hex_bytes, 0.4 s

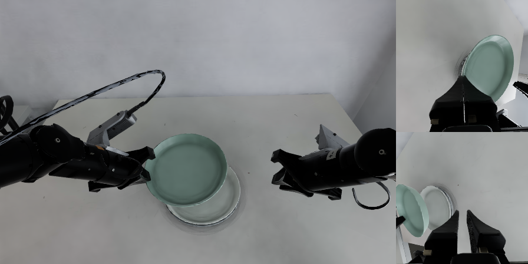R 164 416 267, -38 85 37, 83 49 -27, 18. L -121 415 282, 42 83 37, 84 -50 18, 3. Camera 507, -1 71 71, 100 2 0

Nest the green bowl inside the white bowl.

800800800800800800D1A79087E84C7E879B868FFF
